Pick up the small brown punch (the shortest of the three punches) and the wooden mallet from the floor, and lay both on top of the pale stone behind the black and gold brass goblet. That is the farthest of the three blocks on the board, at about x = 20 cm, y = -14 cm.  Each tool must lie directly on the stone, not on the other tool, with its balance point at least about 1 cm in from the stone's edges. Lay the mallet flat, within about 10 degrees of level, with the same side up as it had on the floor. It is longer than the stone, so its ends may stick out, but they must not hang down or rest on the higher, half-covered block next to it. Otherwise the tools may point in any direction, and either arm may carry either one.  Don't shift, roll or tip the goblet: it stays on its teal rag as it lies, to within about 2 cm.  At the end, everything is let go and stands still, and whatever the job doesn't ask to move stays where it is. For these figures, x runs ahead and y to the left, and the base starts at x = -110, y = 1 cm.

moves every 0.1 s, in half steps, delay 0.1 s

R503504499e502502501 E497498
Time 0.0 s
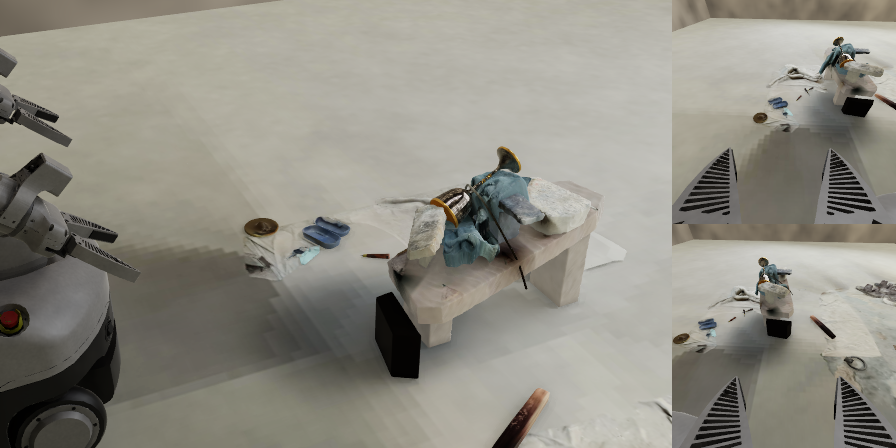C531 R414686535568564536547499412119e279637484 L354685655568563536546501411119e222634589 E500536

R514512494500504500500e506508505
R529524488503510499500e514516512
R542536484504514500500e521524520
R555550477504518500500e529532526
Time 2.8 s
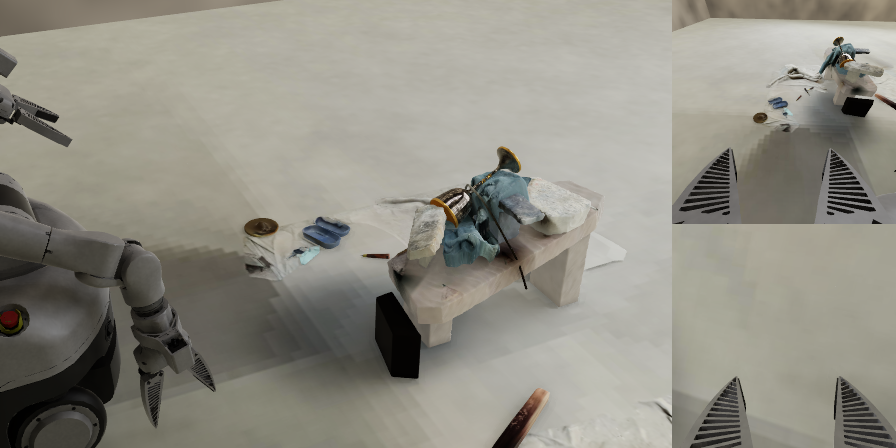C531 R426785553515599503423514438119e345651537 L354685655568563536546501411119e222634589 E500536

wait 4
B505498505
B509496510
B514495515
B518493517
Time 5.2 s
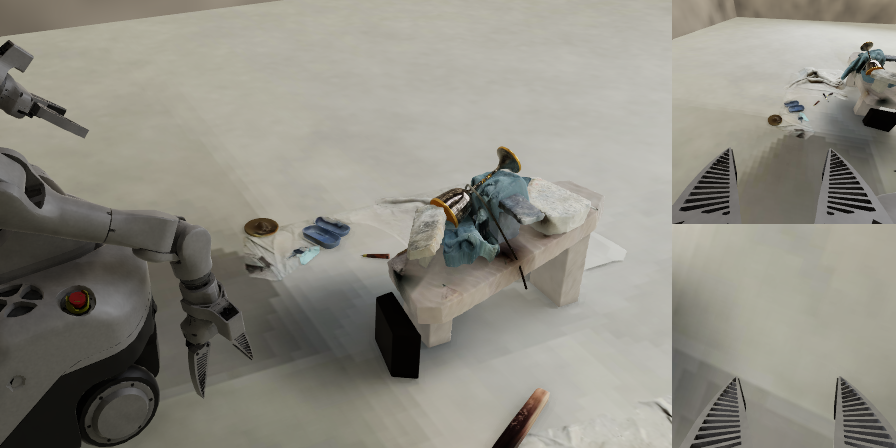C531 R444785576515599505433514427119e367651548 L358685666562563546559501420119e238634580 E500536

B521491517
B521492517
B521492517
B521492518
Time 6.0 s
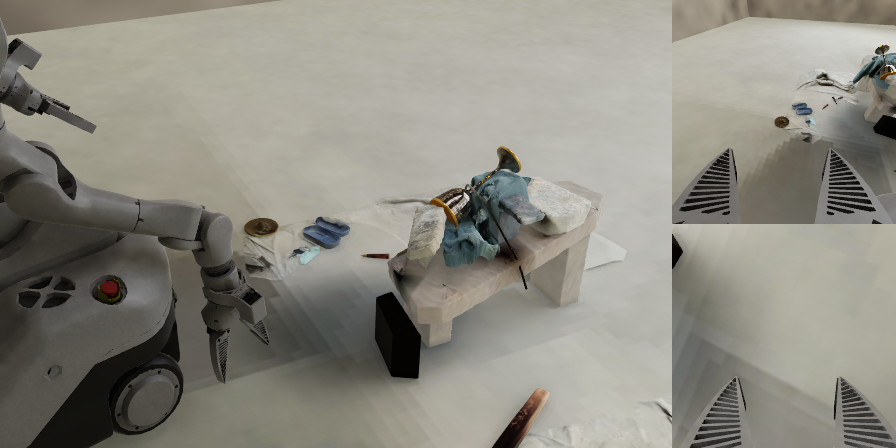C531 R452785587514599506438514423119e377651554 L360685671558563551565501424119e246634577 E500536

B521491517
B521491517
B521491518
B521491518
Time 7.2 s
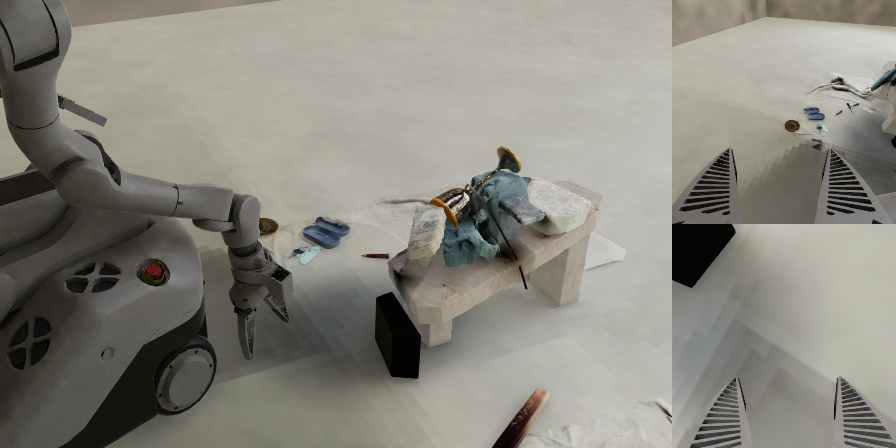C531 R463785605513599508447514416119e392651564 L362685679553563557573501431119e259634573 E500536

B521491518
B521491518
B521491518
B521491518
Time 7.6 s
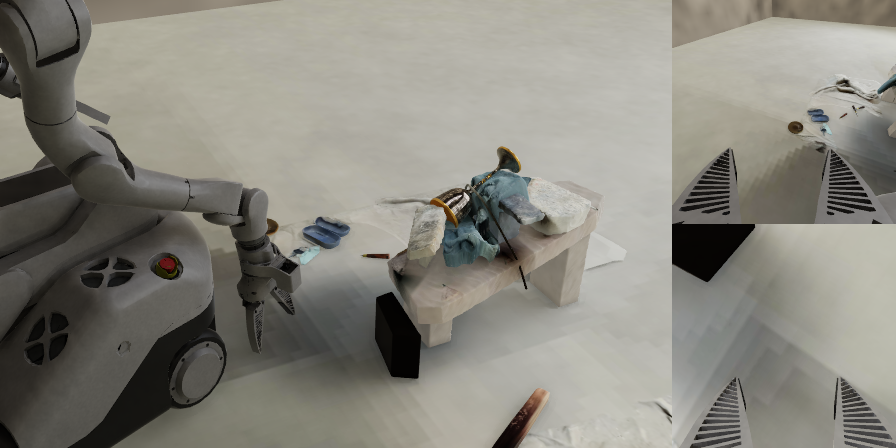C531 R466785612513599508450514415119e396651568 L363685681551563558575501434119e263634572 E500536

B521491517
B520491517
B520491517
B520492517
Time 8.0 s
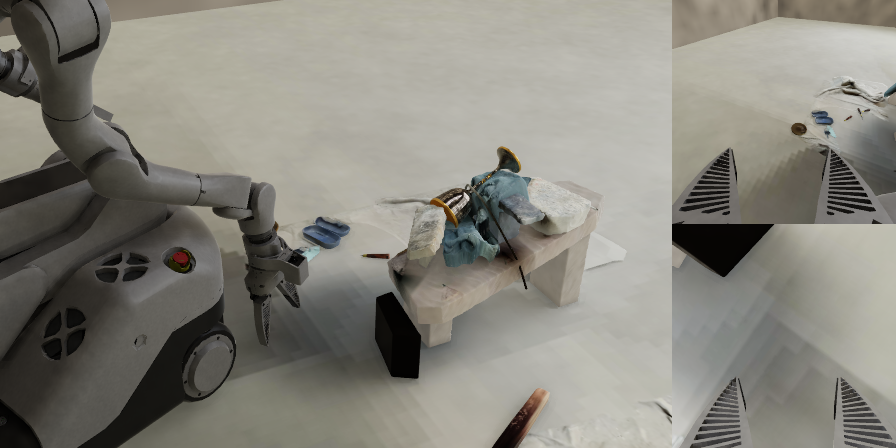C531 R469785618513599509453514413119e401651572 L363685684549563560578501437119e268634571 E500536

B521492518
B521492518
B521492518
B522492518
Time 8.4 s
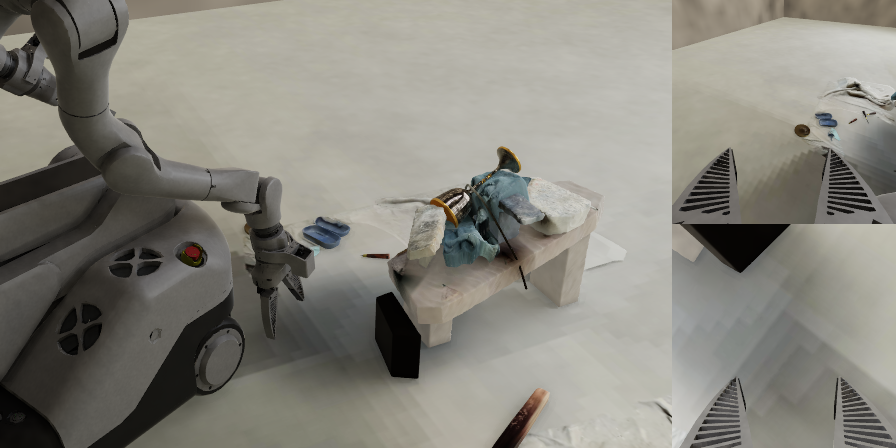C531 R472785624512599509456514411119e405651576 L364685686546563562580501440119e272634570 E500536

B522493517
B522493517
B522493517
B522494518
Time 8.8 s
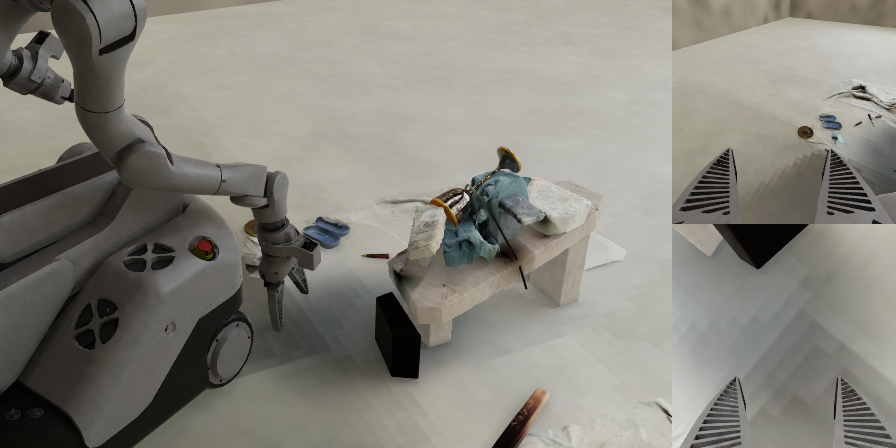C531 R474785631512599509459514410119e409651580 L364685689544563563582501443119e277634570 E500536

B522494518
B522494518
B522494518
B522493518
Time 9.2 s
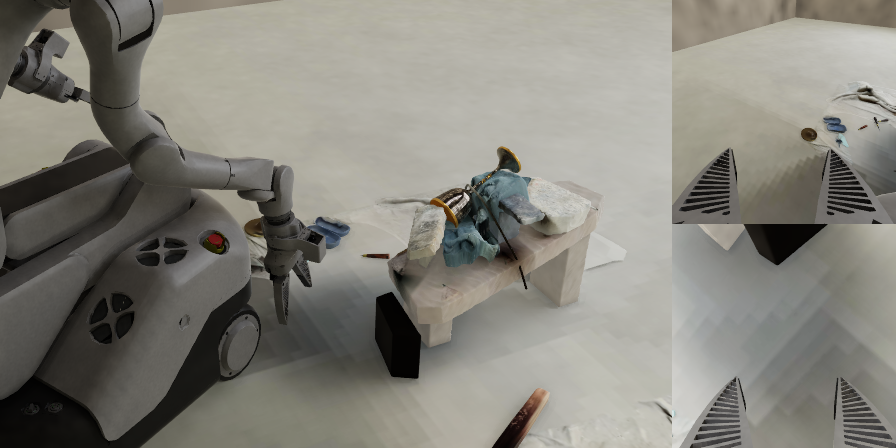C531 R476785637512599510463514408119e413651584 L364685691542563565584501446119e281634569 E500536

B522493518
B522493517
B522493517
B522494517
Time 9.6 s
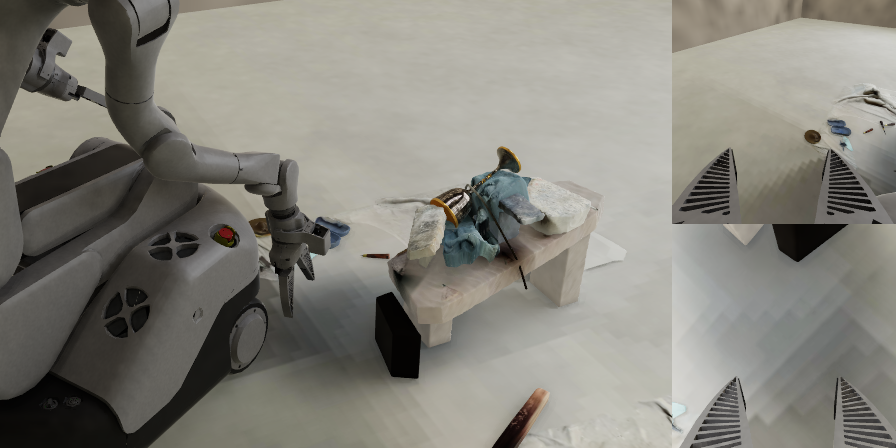C531 R478785644511599510466514407119e417651589 L364685694539563566586501449119e286634569 E500536

B522494518
B522494518
B521492515
B520491511
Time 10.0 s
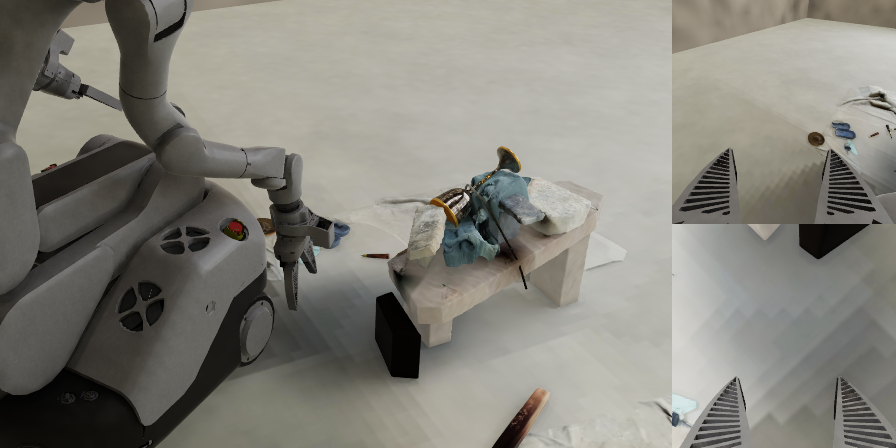C531 R480785651511599511469514406119e421651593 L364685697537563568588501452119e290634569 E500536

B520490509
B520489507
B519489507
B519489507
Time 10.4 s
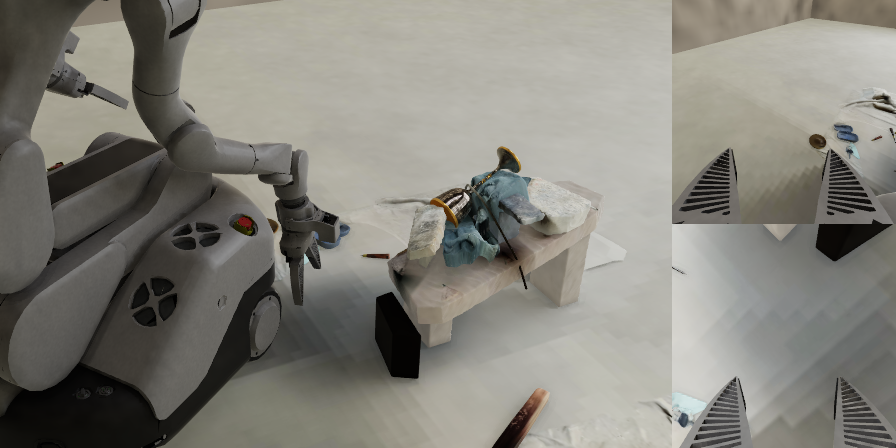C531 R483785655511599511471514405119e425651597 L366685699536563569588501453119e295634570 E500536

B519489507
B519489507
B519489506
B520488506
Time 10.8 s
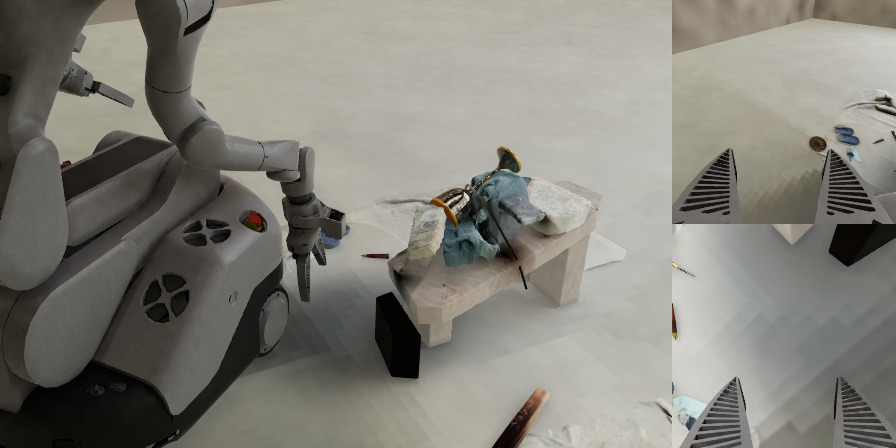C531 R486785659511599511472514405119e429651600 L369685701535563569589501455119e299634571 E500536

B520488506
B520488507
B519488507
B519489507
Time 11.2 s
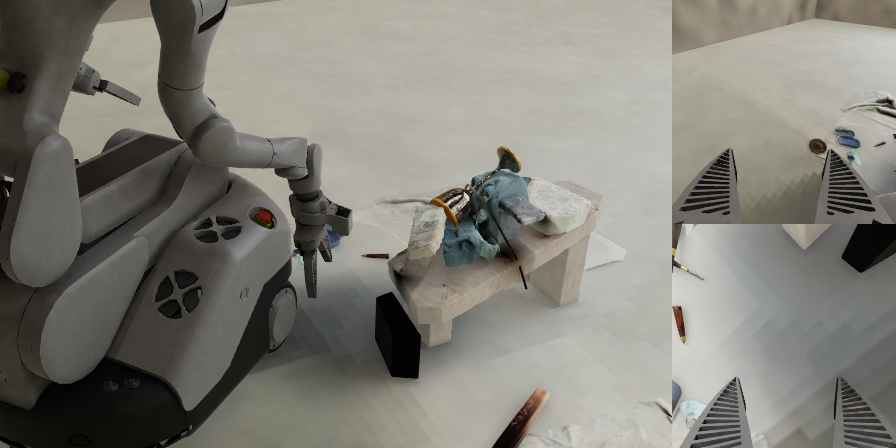C531 R490785663511599511474514405119e434651602 L372685703534563569590501456119e304634572 E500536

B519489507
B519489507
B519489507
B519488506
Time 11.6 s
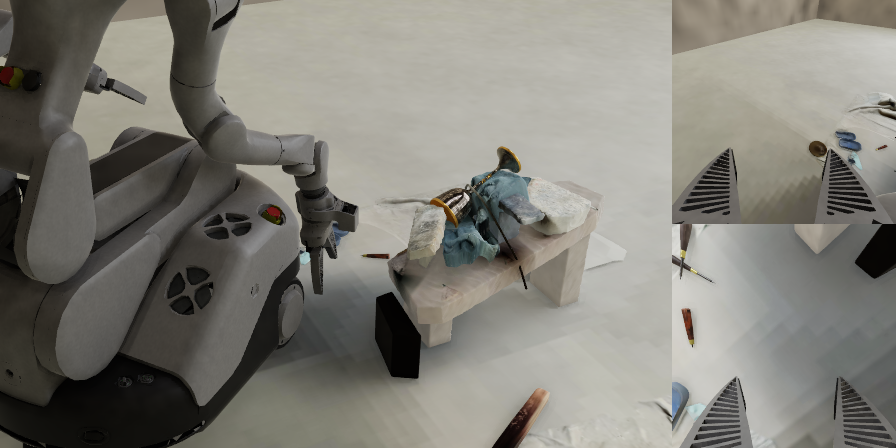C531 R493785667510599511475514404119e438651605 L375685705533563570590501457119e309634573 E500536

B519488506
B519488507
B520489507
B520489507
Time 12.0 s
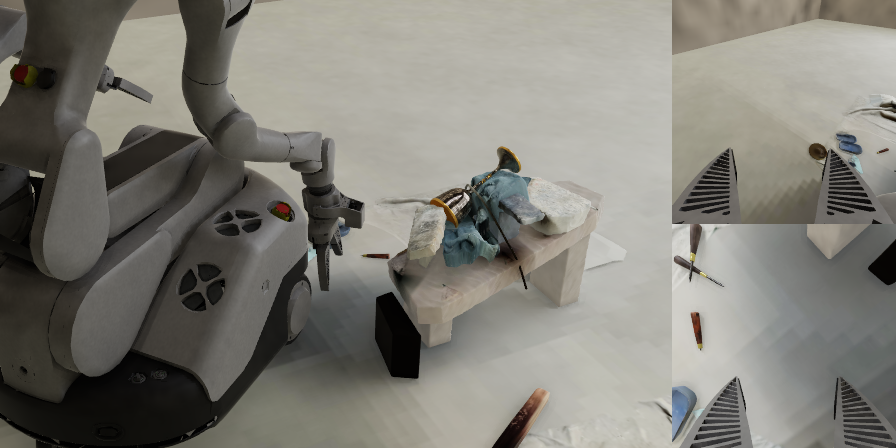C531 R497785670510599511476514404119e442651608 L378685707532563570591501458119e313634575 E500536

B520489507
B519488506
B519488506
B519488506
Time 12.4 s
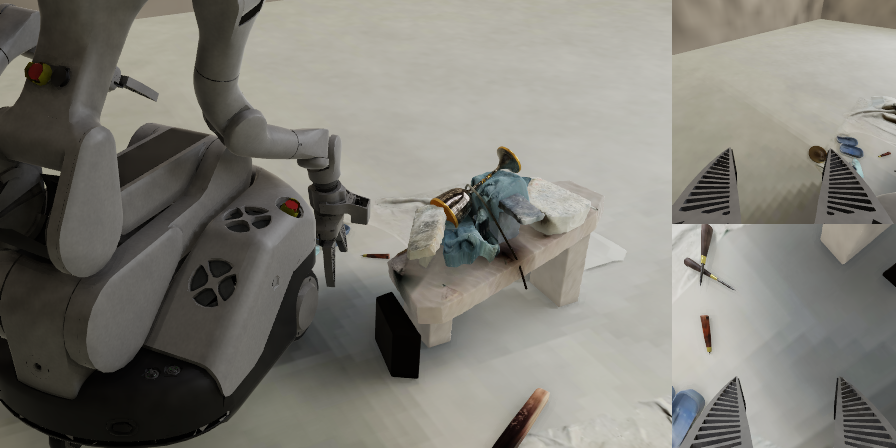C531 R500785674510599512478514404119e446651612 L380685710531563571591501460119e318634576 E500536

B519489507
B519489507
B519489507
B519488507
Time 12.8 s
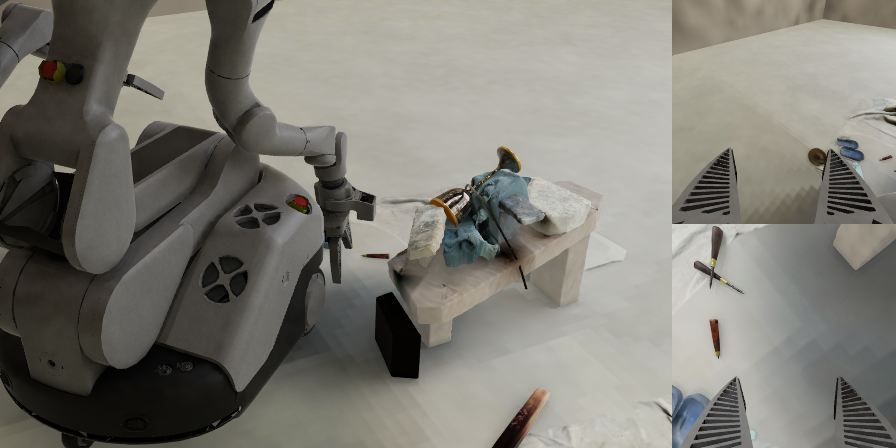C531 R503785678510599512479514403119e450651615 L383685712530563571592501461119e323634577 E500536

B519488507
B520488507
B520488507
B520489506
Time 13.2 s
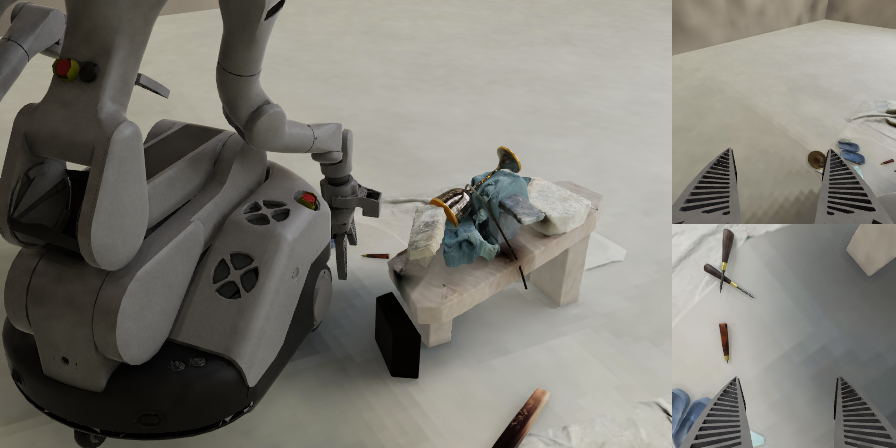C531 R506785682510599512480514403119e455651618 L386685714529563572593501462119e327634579 E500536

B520489506
B519489506
B519488507
B519488507
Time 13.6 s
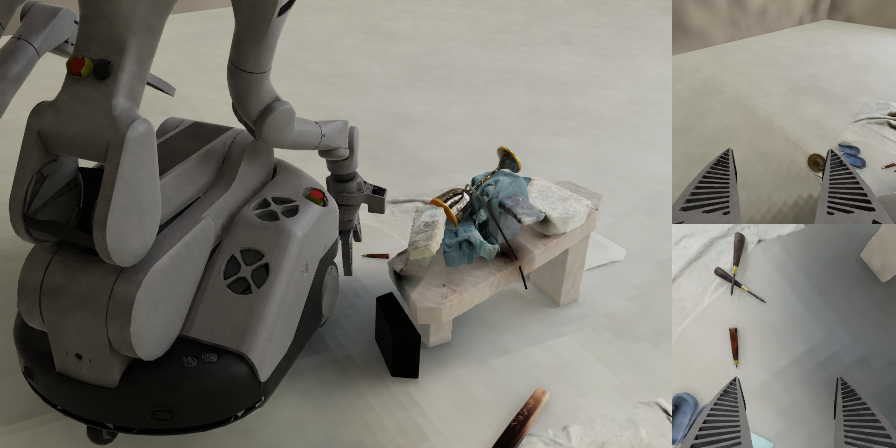C531 R509785686510599512481514403119e459651621 L389685717528563572593501463119e332634580 E500536

B519488507
B519488507
B519488507
B519489506
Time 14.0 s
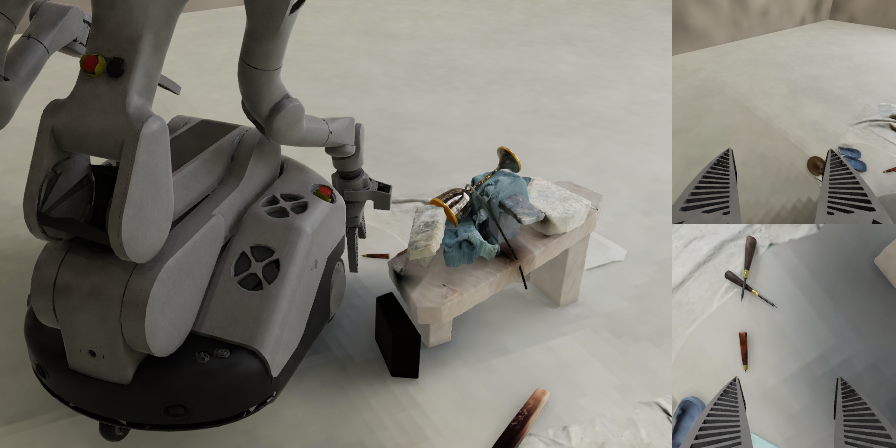C531 R513785690509599512483514402119e463651624 L391685719527563572594501465119e336634582 E500536

B519489506
B520489507
B520488507
B520488507
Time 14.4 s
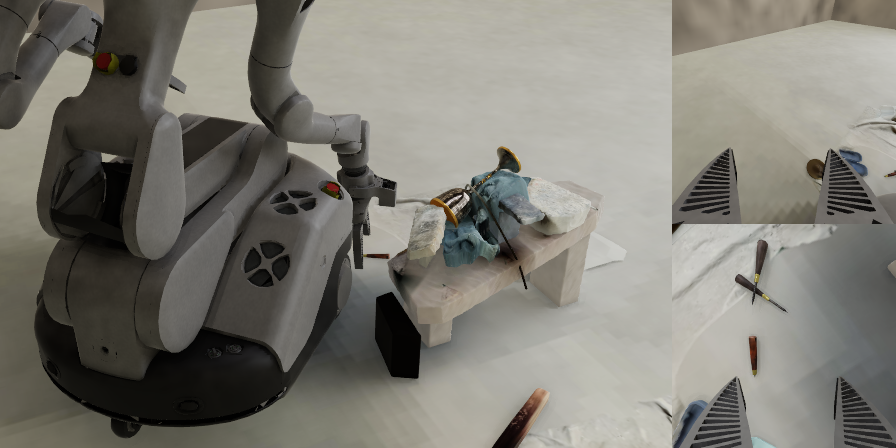C531 R516785694509599512484514402119e466651628 L394685721526563573594501466119e341634584 E500536

B519488507
B519488506
B519488506
B519488507
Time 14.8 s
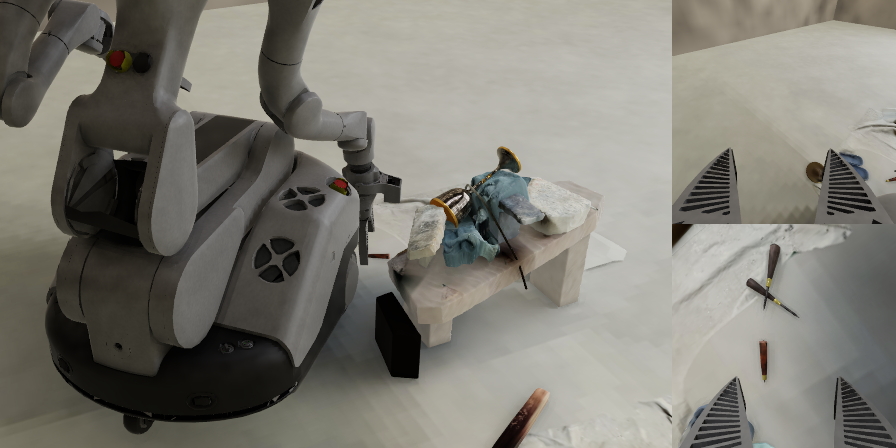C531 R519785698509599512485514402119e470651631 L397685724525563573594501467119e345634585 E500536

B519488507
B519488507
B519489507
B519489507
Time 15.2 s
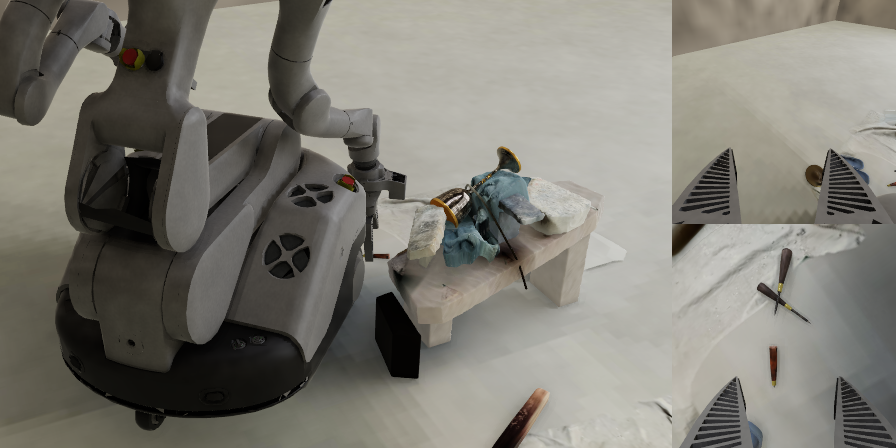C531 R522785702509599513487514402119e474651635 L399685726524563573595501468119e350634587 E500536

B520489506
B520488506
B520488507
B520488507
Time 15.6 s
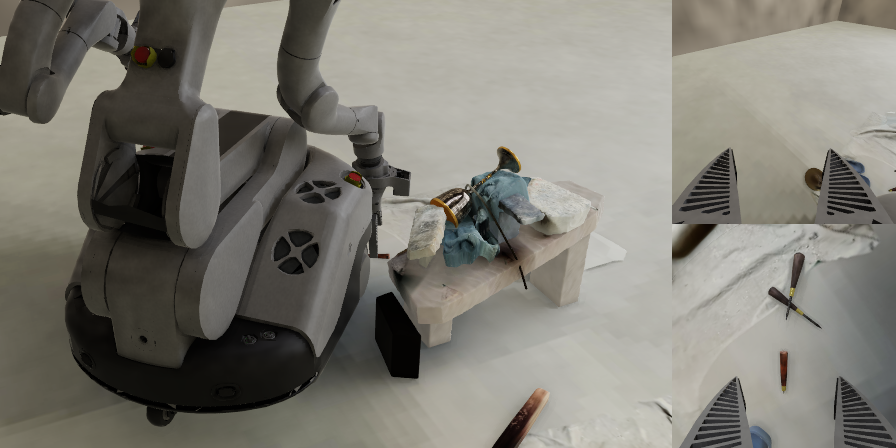C531 R524785706509599513488514402119e478651638 L402685729523563574595501470119e354634589 E500536

B515491505
B511494503
B507496501
hold
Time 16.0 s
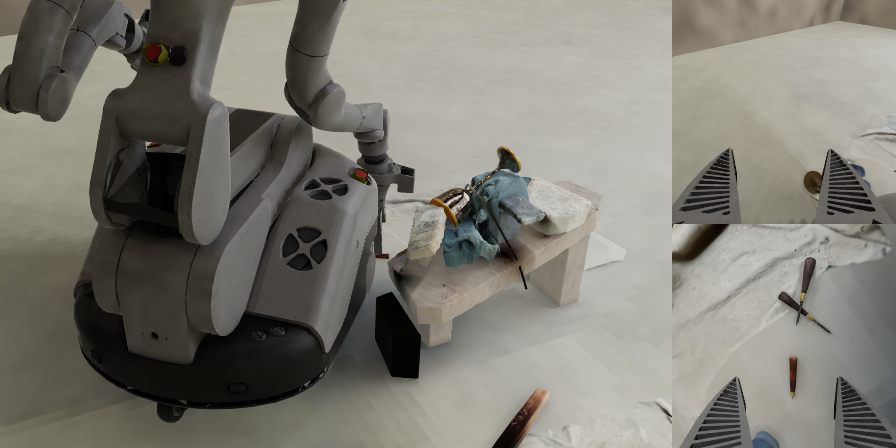C531 R527785709509599513489514402119e481651641 L404685731522563574596501471119e358634590 E500536

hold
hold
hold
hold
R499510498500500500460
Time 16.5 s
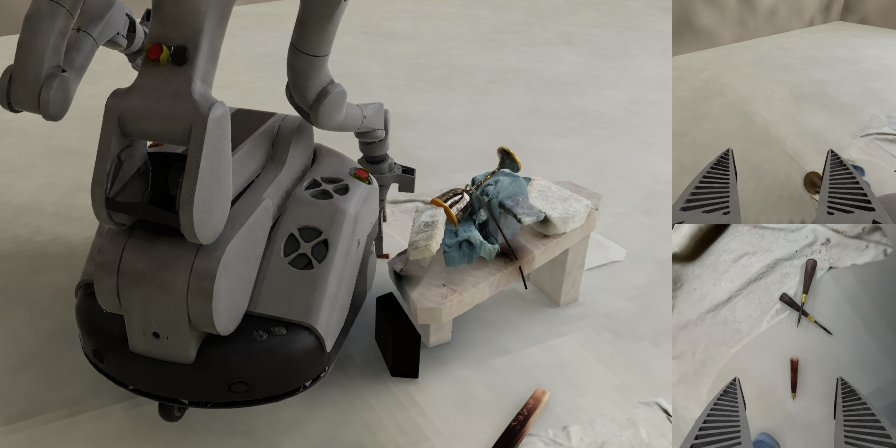C531 R527785710509599513489514402119e482651641 L405685731522563574596501471119e358634591 E500536

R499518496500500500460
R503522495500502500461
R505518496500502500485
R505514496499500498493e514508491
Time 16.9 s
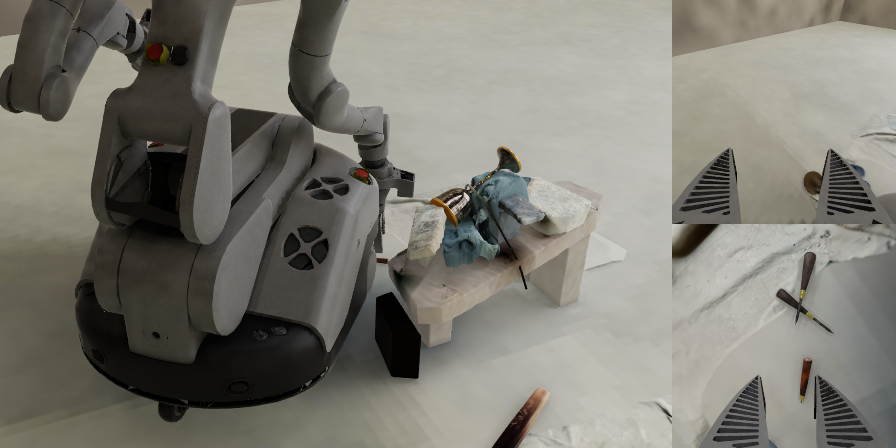C531 R527788709508599513488514402063e483651642 L405685731522563574596501471119e358634591 E500536

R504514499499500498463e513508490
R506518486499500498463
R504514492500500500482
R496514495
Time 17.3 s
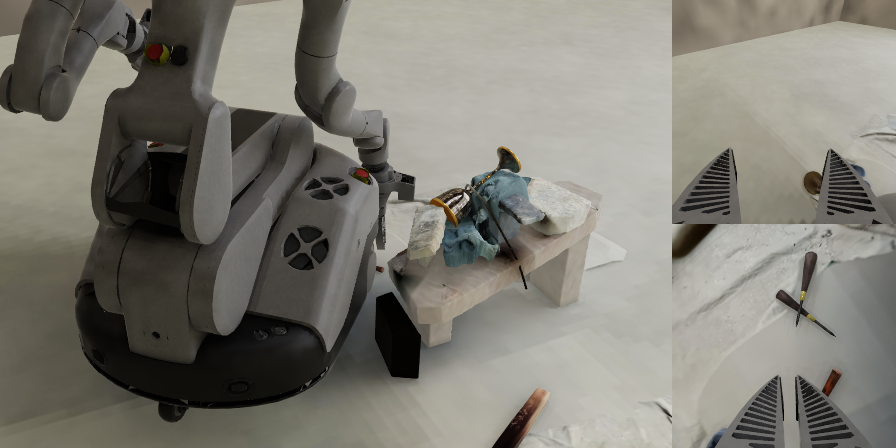C531 R527790709509599513489514402019e486652641 L405685731522563574596501471119e358634591 E500536

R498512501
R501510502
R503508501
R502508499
